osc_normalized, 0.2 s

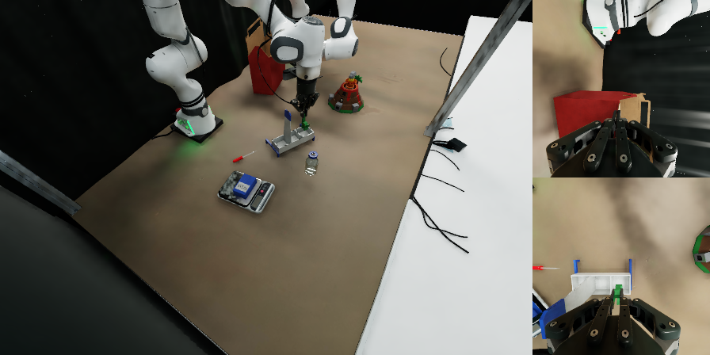R 473 -334 145, 1 -1 -100, 46 89 0, 13. L 207 -74 232, -96 -20 -18, -18 -4 98, 4. Camera 811 -1087 771, -37 48 -80, 84 54 -6

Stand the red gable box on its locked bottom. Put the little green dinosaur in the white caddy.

[0.000, 0.000, 0.000, 0.000, 0.000, 0.000, 1.00, 0.042, 0.007, -0.020, 0.000, 0.000, 0.000, 1.00]
